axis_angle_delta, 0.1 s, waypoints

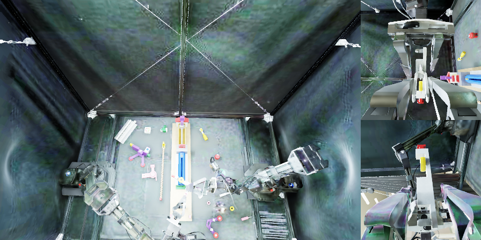R -69 -52 287, 0 100 1, 0 1 -100, 40. L -121 -18 288, 88 -48 -1, 0 1 -100, 21. Camera -208 17 1216, 45 -1 -89, 2 -100 2

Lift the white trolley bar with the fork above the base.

right position: 0.0 -1.2 0.0; rotation: 0.57 0.78 -0.25 0.4; gripper: 4.1
left position: -0.2 0.1 0.0; rotation: 0.26 -0.83 -0.49 0.3; gripper: 0.0
